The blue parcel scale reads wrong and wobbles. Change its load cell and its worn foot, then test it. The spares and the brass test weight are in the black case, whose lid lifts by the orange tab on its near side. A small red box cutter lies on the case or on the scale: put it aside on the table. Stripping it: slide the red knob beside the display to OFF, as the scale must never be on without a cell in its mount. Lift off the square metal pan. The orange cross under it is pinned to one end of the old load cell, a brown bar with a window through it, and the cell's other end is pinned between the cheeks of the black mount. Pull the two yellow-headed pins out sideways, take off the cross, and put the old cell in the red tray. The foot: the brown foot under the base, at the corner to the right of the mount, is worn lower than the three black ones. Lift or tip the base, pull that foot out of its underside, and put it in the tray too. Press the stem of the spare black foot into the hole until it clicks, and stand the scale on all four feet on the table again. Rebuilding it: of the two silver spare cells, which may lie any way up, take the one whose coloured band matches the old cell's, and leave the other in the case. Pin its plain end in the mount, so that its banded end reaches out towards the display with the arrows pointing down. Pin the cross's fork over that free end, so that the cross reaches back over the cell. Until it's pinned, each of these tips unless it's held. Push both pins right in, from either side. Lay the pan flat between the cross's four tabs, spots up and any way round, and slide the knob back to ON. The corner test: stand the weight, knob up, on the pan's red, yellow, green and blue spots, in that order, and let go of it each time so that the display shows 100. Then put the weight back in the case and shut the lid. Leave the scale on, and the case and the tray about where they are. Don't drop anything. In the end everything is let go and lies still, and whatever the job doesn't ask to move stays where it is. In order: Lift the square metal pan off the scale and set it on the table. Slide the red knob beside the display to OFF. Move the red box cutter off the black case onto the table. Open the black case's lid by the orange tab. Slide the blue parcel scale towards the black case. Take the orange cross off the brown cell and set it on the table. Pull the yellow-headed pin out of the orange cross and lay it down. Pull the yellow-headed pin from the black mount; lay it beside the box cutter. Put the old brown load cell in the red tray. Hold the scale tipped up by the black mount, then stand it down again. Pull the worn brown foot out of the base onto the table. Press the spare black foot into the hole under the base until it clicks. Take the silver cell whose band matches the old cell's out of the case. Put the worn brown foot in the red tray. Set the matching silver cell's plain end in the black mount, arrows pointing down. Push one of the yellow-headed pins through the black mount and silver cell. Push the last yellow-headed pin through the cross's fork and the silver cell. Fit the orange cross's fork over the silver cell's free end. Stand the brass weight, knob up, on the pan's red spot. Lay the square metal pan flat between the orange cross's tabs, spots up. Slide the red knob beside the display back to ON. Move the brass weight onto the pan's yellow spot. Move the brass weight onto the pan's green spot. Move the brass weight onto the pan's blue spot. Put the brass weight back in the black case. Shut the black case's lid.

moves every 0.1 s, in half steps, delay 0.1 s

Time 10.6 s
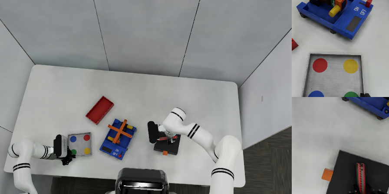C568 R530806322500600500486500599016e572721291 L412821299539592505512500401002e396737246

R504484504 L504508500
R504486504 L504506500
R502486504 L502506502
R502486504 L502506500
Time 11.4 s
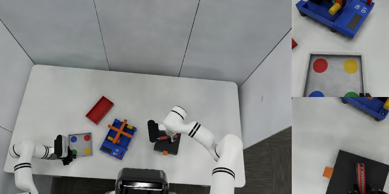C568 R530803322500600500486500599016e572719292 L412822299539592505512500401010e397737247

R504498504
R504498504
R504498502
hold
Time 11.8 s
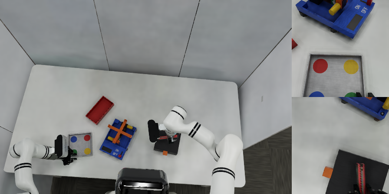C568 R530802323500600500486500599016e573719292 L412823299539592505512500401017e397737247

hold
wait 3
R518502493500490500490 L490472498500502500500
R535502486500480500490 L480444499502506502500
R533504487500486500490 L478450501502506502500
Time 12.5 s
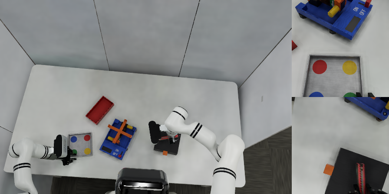C568 R532802322500600501480499598016e575719291 L411819299540592505511500401017e396736247

R543504482500480500490 L494468504506516506500
R559504475500468498490 L509470512510530510500
R547504484500482496490 L508480508506520506500
R543504484500482498490 L510490508508520506500
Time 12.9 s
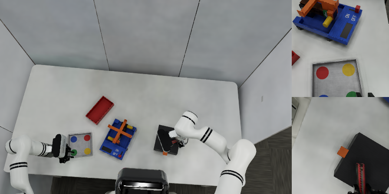C568 R541803318501600501463500593016e584718287 L411812301537593504498505400017e394734246

R555504476500468500490 L519494511510530510500
R547506482500482498490 L514496509506520506500
R545504484500482498490 L515494513508520506500
R555504478500468500490 L519492515512530507500
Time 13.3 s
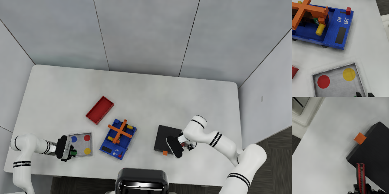C568 R550803314501600501447500585016e591717283 L414811302533594504482510402017e394734247

R547506482500484498490 L517494513508520504500
R534524489500490498490e519512473 L515496511508520506500
R529544487500480500490 L521494515512532509500
R525562485498490500490 L529490519514536509500
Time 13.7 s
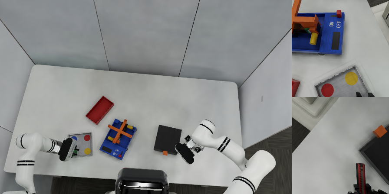C568 R558806312502600502434500575016e597718278 L417810304529596505463515408017e394734248

R510568494 L527492519512534509500
R496566496 L525492519512534509500
R494562494 L525492519514534509500
R494542496 L527492519514534509500
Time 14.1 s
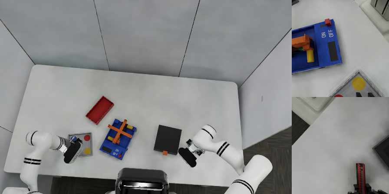C568 R561819311502600502432500574016e596723274 L423809308523597507440520423017e395735251

R494526496 L527492519512536509500
R496514498500498500516 L527490521512536509500
R498506496500498500516 L525490521514534509500
R498502498500500502512 L525490519514534509500
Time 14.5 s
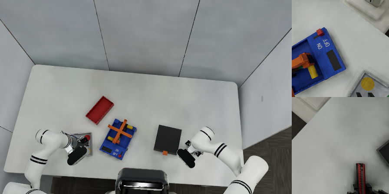C568 R561824310502600502432500573023e595726273 L428807311519598511421521443017e395734254

L525490517512534509500
L525490519514536509500
L523490521514536509500
R498472498500498500500 L521492519512532509500
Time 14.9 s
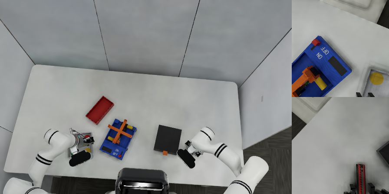C568 R560824310501600502432500573030e595725273 L434806314516598515408520468017e396734256

R496442498 L519492519512530509500e509504512
R498446502 L515492513508520506500e506504508
R488450501504492498500 L516494509506518504500
R472444495504484496500e495488514 L516494509508522506500
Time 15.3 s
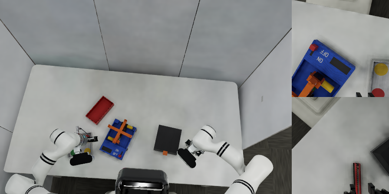C568 R559815309501600502431499572030e597722274 L437805317514597520402517487017e397734258

R464438498504480498500e489488521 L517494513510522508500
R478464497502488498500 L508496510506514504500
R466482495504482498506 L513494511506518504500
R444484492508470496506 L517492513510528508500
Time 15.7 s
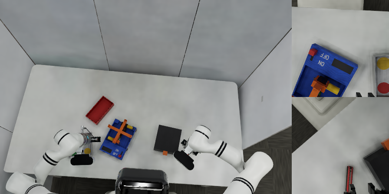C568 R553806308503600505423499564031e595720278 L440804319513596523401513501017e397734260

R446486492506476498500 L515492513510522508500
R448490494506476498500 L515492513508520508500
R440490493506470496500 L519492515510528508500
R448492492504476500500 L515492513508520506500
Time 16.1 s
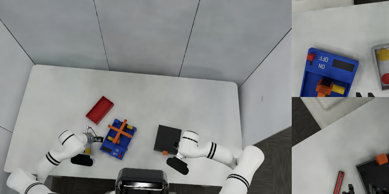C568 R543803307504599510412499548035e590720282 L444803321513596526402508520017e397733262

R456494494506480500500 L513496515508516506500
R458494494506478496500 L519496517508520506500
R452492492504478498500 L519496515508520504500
R466494495504484500500 L513498511506514504500
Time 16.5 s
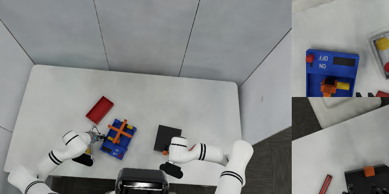C568 R534802305504599514406499533035e582721287 L448803324513594530406502534017e398733265

R476498495502488500500 L511504512502506502500
R482498497502492498500 L513506515
R484498499502494498500 L515506513
R488498499502494500500 L512504509502504500500
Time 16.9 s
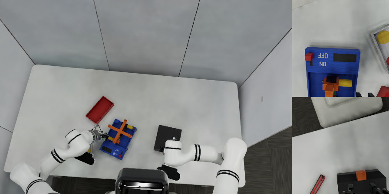C568 R529801305504599516403499526035e578721289 L450804326513594531407501538017e399733266

R492498498 L510504508
R492498498500496500500 L508504508
R490498498500494500500 L508504510
R490500498 L508504510
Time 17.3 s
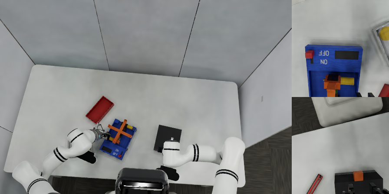C568 R527801305503599517403499523035e577721289 L451805328514594531408501539017e400733268

R492500498500496498500e490508498 L508502506
R496500498 L506500502
hold
hold
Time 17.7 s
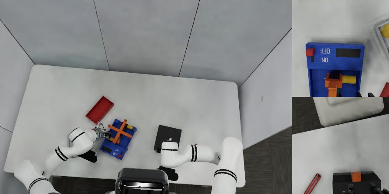C568 R526801304503599517402500521035e575722289 L453805329514594532408501539017e402734268

hold
R498524496 L502524506
R498550494 L505546512500502502500
R496554492 L508548510
R496546494 L510542510
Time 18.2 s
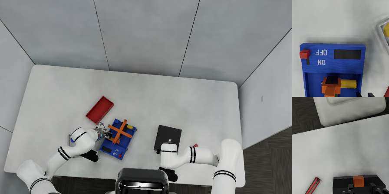C568 R526807304504598517402500521035e575725288 L453811330513594531408499540017e403735268

R496538498 L509534512
R498532502 L508530510
R498518502500500502484 L506514506500500500483
R498506498500500500484 L504502502500500500483
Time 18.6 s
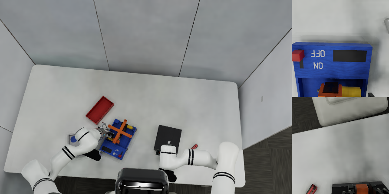C568 R526814304504599517402500521033e575728285 L454818332513594531408500540012e406737268

R500502498500500500490 L502498502500500500493
hold
hold
hold
R500472508502500500500 L512500495500492500498
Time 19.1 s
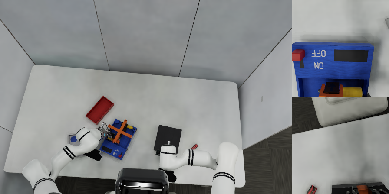C568 R526815304504599517402500521022e575728285 L454818332513594531408499540004e407737269

R503446518 L522500491500484500498
R507436530504500500500 L530500489500482500497
R510436536 L533500487500482498497
R507458528 L526500489500492498497
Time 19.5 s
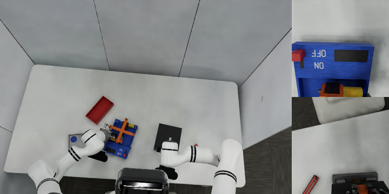C568 R527805307503598518402499521022e576724288 L457818331508594533404499528004e411740268

R507462534506500498500e498484510 L524500489500492498497
R510452544506500498500e501478512 L524500489500484500497
R509464534 L522500491500490500497
R510468540 L526500491500490500497e509494518
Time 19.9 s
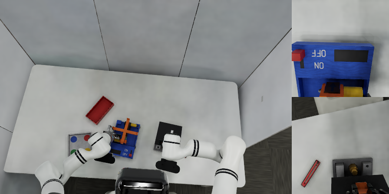C568 R528796314504598520402499521022e577719291 L461818329506594534402499519004e416742268

R512462554504500498500 L526500489500484500497e511492526
R510470544 L518500493500492500498
R510478544 L518500493500490500497
R513474558502500500500 L524500491500484500497
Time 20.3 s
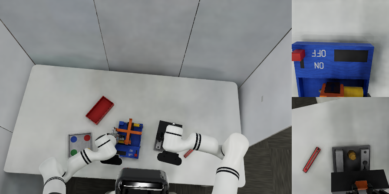C568 R530791322504598521402500521022e577715293 L465818328503594534400500509004e419742271

R512478548 L522500491500490500497e507488528
R512486548504500500500 L524500489500490500497e505482534
R513488562504500498500 L520500493500486500498
R510490548 L516500495500492500498
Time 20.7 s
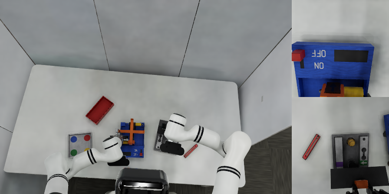C568 R532788332504597523402500520022e577711294 L469818326499594534400499498004e422741275

R510498546 L520500491500492500498
R515502561504500500500 L524500489500486500497e521486527
R513504558 L520500491500492500515e510478536
R510508546 L508500500500502500515
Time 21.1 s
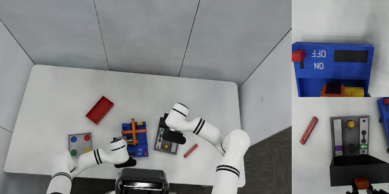C568 R534787344505597526402499521022e575709295 L473818324496594534401500490005e427740277

R505508532 L498500504500500500512
R503506520502500498500 L494500502
R503506516 Le491478524
R503508516 Le491474530
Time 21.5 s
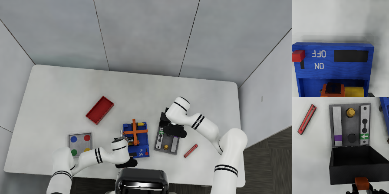C568 R536789351505596527402500521022e573709296 L474819324496594534401500490018e427738280

R500504508500500500515 L498468496500500498500
R498502500500500500515 L499444478498494496500
R500500500500500500510 L495458480498494498500
L489478484492488490500
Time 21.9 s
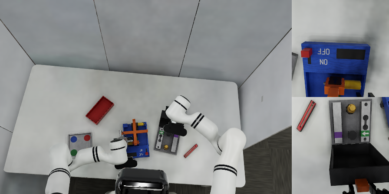C568 R536790352506596527402500521035e572709296 L474812322498594534401502488018e424735283

L485484483487476481500
L477492485485472479500
L479498485483474479500
R489474486500498500500 L481500487485474477500
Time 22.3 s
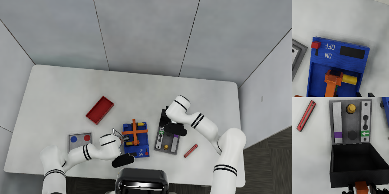C568 R536790352506596527402500521036e572709296 L472808320506596526405514472018e418735280

R481448475 L485500485485474477500
R487458487 L489502486489484488500
R477480483502494500500e494506500 L493500488492488490500
R455488468504490500500e484514501 L497498486489484484500
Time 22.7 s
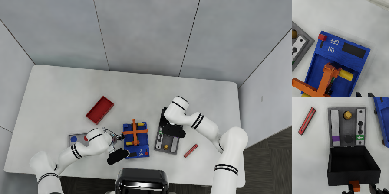C568 R533783349505596528402499520036e572707297 L469807319516597520413523457018e411736275

R440492459504488500500 L491498486489482484500
R442494461504488498500 L495500486487482485500
R440496463504488500500 L497500486487482485500
R436500461502486500500 L497500486489482484500
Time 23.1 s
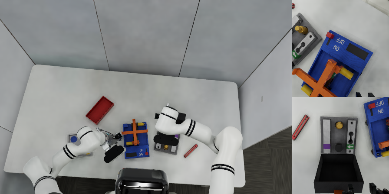C568 R522781341503595531401499512036e568709297 L467807318524596517422529445018e407736271

R438500461504488500500 L501500488487482485506
R436498461504488500500 L503500488487482483506
R438498459504486498500 L508498490489484482500
R436498461504486500500 L505500488487482485500
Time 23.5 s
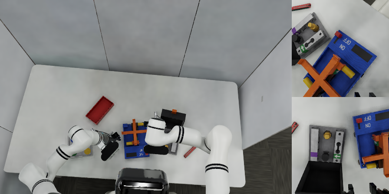C568 R510781333501594533400499504036e560710298 L466807317533593514433534434023e405737266

R436500459504486500500 L510498490487482483500
R438500461504488500500 L510498490487482483500
R440514463502488500500 L511498487487482483500
R451526468502490500500 L512498489487484485500
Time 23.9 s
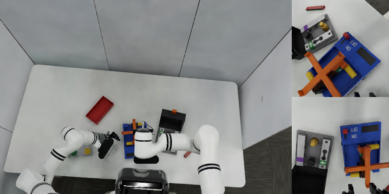C568 R497782325498593536400499496036e551711298 L466806316542590513446536424023e403738262

R461528474502492500500 L514498489489486484500
R469520481502494500500 L514498491491488488500
R481520489502498500494 L514498489489488488500
R492524496500498500494 L516496493491488486500
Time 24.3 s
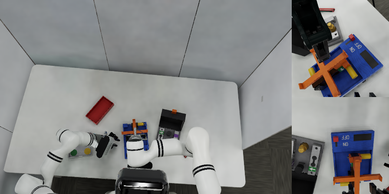C568 R490787320496593537400500491035e545714296 L466807316548587513457536417023e403739258

R496522498 L514496493491490488500
R500518498 L514496491492492490500
R498516498e498492502 L514496493494492490500
R498514498e496488504 L514496493494494492500
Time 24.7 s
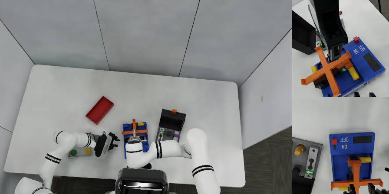C568 R489791319496593537401500490031e544716296 L467807315553584513465536413023e403740256

R498502504 L514496493494496494500
L516494493489488486500
L516494491485478477500
L516496491483474473500
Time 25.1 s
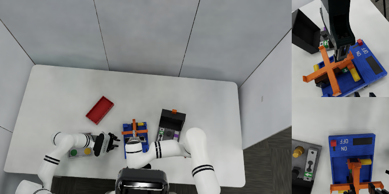C568 R489792319496593536401499490031e544714296 L467806315557581514475534410023e403741253

L516496491483472473500
Re498482506 L518492491483474475500
Re498480506 L518492491483474475500
L518492495487478479500
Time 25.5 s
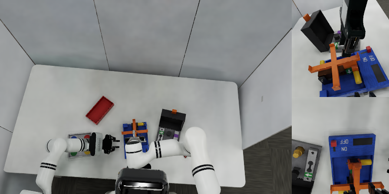C568 R489792319496593537401499490031e544713297 L468806314567571519498527404023e405743246

L516494495489484482500
L516492497491492488500
L512494499494498494500
L514492499
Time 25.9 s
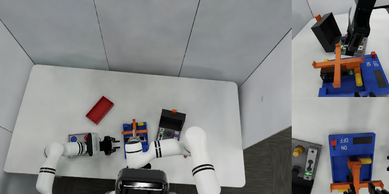C568 R489792320496593537401499490031e544712297 L468806313571567522509522403023e406744243

L514492499
L514492499
L512492499
L506496500
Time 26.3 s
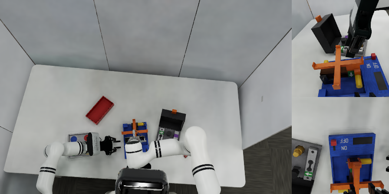C568 R489792320496593537401499490031e544712297 L469806313572566521509521403023e406744243

hold
hold
hold
hold
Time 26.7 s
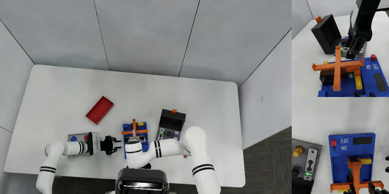C568 R489792320496593537401499490031e544712297 L470805313572566521509521403023e406744244

hold
R500526502 L522510505
R500550502 L542520510
R498554498 L550520510
R494548500 L544520508
R496540504 L534520506
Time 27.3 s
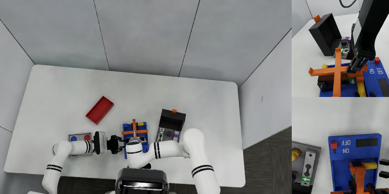C568 R489800321496593537400500491031e544716296 L477809315572566521509521403023e410745246

R496534504 L528518507
R498518500500500500476e492498500 L518510505502500500487
R498506496500500500476e494492502 L508502502502500500487
R496498500500500500486 L502500500500500500492e492496502
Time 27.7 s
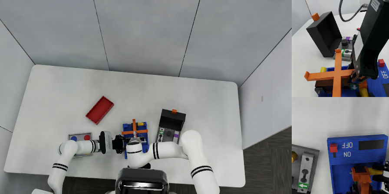C568 R489806322497593537400500491017e543717295 L481812316572566521510521403017e413747247

R498500500500500500494 Le492496502
R496500500502498500494
R498498500500498500494
R498500498 L492500496500502498506
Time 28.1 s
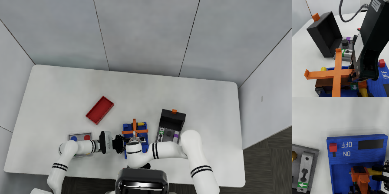C568 R489806322497593537400500491014e543717295 L481812316572566522510521403015e412746247

L484500497
L474500497
L470500497
L468502495
